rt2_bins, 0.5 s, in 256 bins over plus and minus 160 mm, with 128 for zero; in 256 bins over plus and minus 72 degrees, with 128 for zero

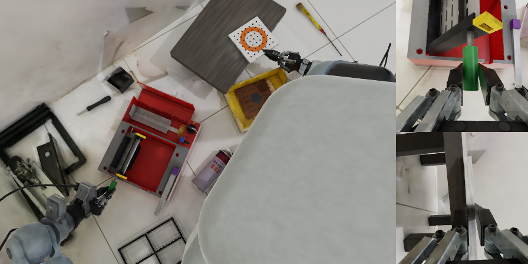R 178 -507 172, 99 13 -6, 6 -3 100, 10. L 359 163 184, -9 -59 -80, -96 -16 23, 19. Camera 113 39 1200, 11 -17 -98, -85 -53 0

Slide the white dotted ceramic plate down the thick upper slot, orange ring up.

0 128 130 154 128 128 128 255 128 128 128 128 128 128 255
